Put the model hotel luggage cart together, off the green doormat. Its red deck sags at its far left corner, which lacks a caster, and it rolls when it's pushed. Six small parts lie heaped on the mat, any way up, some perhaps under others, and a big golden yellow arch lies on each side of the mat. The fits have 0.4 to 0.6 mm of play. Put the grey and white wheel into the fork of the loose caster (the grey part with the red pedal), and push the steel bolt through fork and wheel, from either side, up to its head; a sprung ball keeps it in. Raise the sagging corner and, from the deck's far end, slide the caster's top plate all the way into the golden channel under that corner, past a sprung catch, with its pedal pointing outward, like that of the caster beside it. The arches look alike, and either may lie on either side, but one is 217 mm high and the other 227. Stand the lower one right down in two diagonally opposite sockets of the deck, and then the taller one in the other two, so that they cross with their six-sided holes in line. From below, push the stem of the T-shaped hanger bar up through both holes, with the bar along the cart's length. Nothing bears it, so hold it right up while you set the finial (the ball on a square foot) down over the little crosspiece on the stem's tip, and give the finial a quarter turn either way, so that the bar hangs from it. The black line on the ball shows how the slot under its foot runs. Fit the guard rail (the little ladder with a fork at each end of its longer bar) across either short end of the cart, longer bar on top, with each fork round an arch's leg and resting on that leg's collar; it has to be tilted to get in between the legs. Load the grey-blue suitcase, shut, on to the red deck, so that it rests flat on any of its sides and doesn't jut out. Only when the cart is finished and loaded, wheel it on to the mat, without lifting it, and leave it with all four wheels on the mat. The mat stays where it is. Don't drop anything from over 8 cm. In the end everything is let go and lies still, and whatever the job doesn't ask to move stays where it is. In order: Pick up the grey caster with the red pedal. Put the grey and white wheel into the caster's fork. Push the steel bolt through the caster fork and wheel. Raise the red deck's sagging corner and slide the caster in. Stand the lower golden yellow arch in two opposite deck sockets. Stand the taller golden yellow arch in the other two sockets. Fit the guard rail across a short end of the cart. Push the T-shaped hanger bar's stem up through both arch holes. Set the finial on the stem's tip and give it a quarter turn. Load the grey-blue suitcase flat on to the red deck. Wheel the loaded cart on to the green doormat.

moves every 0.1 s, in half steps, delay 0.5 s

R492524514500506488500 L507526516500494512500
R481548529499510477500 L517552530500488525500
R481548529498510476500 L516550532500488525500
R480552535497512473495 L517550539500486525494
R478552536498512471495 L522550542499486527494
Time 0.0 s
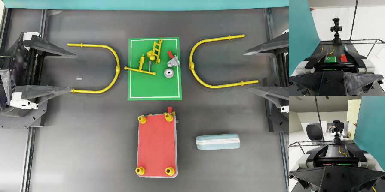C576 R547585285400492503503501600063 L463589286600504499499500400064

R481538530498510478500 L519536536500488521500
R478536531498510476500 L519536539499488522500
R475540532497510473500 L522542542499488527500
R480532528496510479500 L519532536500490521500
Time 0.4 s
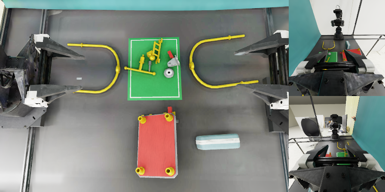C576 R544594289401507508508501600062 L465600290598519504504499400061

R478534531497510477494 L520534537497490521494
R476540535496510475494 L521540540497490526494
R479532529496508479500 L519530536498490520500
R479532529496508479500 L519534539497490521500
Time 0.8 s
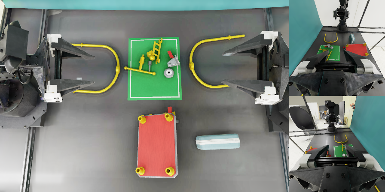C576 R541604295404525514514500599059 L468610296593536510511499401058

R476538535494510474500 L525540542495490525500
R479530529496508479500 L520532537495490520500
R480532532494508478495 L521532540495490520494
R474538534493508475495 L525540542496490523494
